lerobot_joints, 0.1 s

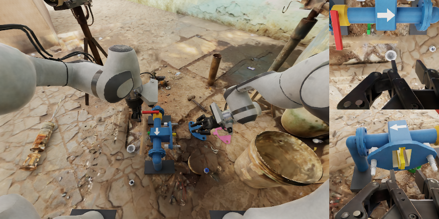R joints -16 25 9 -132 64 116 31, 462 -177 265, -4 86 -50, 100 0 -8, 37. L joints -34 -8 11 -137 3 129 -119, 434 121 412, 0 0 -100, -100 -3 0, 35. Camera 60 -12 919, 64 1 -76, 1 -100 -1
{"right_j1.pos": -16.5, "right_j2.pos": 24.6, "right_j3.pos": 8.8, "right_j4.pos": -132.2, "right_j5.pos": 64.1, "right_j6.pos": 116.0, "right_j7.pos": 31.2, "right_grip.pos": 42, "left_j1.pos": -33.9, "left_j2.pos": -8.5, "left_j3.pos": 10.6, "left_j4.pos": -137.2, "left_j5.pos": 3.1, "left_j6.pos": 129.3, "left_j7.pos": -118.8, "left_grip.pos": 40}

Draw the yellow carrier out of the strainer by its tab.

{"right_j1.pos": -15.2, "right_j2.pos": 31.6, "right_j3.pos": 10.3, "right_j4.pos": -128.5, "right_j5.pos": 67.5, "right_j6.pos": 119.6, "right_j7.pos": 25.9, "right_grip.pos": 42, "left_j1.pos": -33.9, "left_j2.pos": -8.5, "left_j3.pos": 10.6, "left_j4.pos": -137.2, "left_j5.pos": 3.1, "left_j6.pos": 129.3, "left_j7.pos": -118.8, "left_grip.pos": 41}
